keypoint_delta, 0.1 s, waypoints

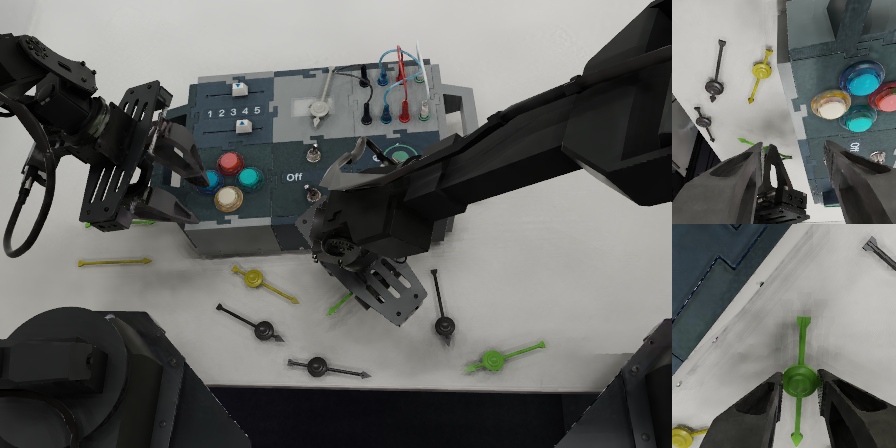R -28 664 248, -1 99 11, 69 8 -72, 20. L -198 560 309, 41 91 -7, 17 0 99, 39. Camera 706, -8 90 44, 100 8 0

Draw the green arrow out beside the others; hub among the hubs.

R505475496507501497486501494 L500501500500499503498499494
